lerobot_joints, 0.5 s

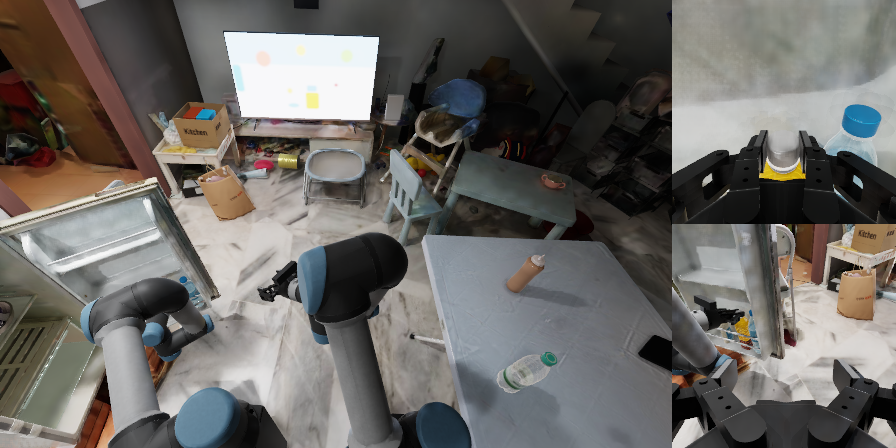R joints -155 -46 125 -224 -62 -15, 444 236 775, 46 74 -49, 84 -55 -4, 85. L joints -142 2 79 -240 -107 6, 541 759 495, 88 32 -35, 35 -94 2, 27. Camera -115 -9 1678, 69 2 -72, 5 -100 3
{"right_j1.pos": -154.8, "right_j2.pos": -45.9, "right_j3.pos": 124.6, "right_j4.pos": -224.4, "right_j5.pos": -61.9, "right_j6.pos": -15.0, "right_grip.pos": 100, "left_j1.pos": -141.7, "left_j2.pos": 2.2, "left_j3.pos": 79.0, "left_j4.pos": -239.9, "left_j5.pos": -107.2, "left_j6.pos": 5.6, "left_grip.pos": 32}

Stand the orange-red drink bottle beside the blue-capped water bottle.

{"right_j1.pos": -162.1, "right_j2.pos": -66.0, "right_j3.pos": 132.1, "right_j4.pos": -196.7, "right_j5.pos": -82.4, "right_j6.pos": 13.9, "right_grip.pos": 100, "left_j1.pos": -141.7, "left_j2.pos": 2.2, "left_j3.pos": 79.0, "left_j4.pos": -239.9, "left_j5.pos": -107.2, "left_j6.pos": 5.6, "left_grip.pos": 0}
